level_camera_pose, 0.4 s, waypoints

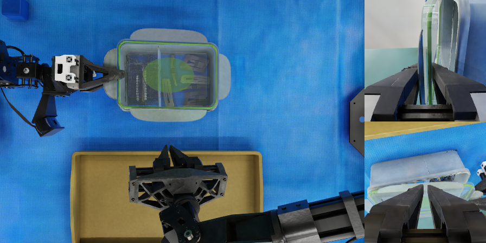R -11 568 -61, -18 88 45, -98 -20 0, 0. L -109 605 86, 100 1 -2, -1 100 0, 8. Camera 699, 2 100 0, 100 -2 0
R497642235482588545402480500000 L473651272600501498499600500008

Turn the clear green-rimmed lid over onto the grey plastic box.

L473654271600501498499600501000
